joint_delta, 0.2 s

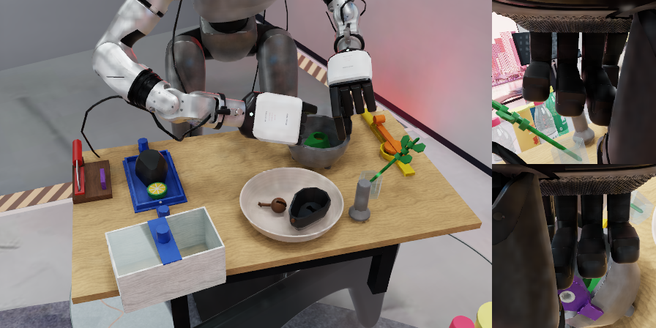R joints -56 -58 37 -7 0 -25 32, 92 56 289, -78 40 -48, 43 90 5, 33, tips 5 91 209, -10 171 199, -14 78 131, -32 79 122, -51 87 115. L joints 13 19 12 -22 92 -17 44, 154 161 260, 22 -28 -93, -74 57 -35, 31, tips -56 -94 195, -71 -172 185, -50 -79 119, -66 -78 108, -83 -83 96. Camera 949 -281 874, -76 22 -62, 28 96 0

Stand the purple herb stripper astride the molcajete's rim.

R477487489518538485523511i500500500 L531522530448471480489504t500500500
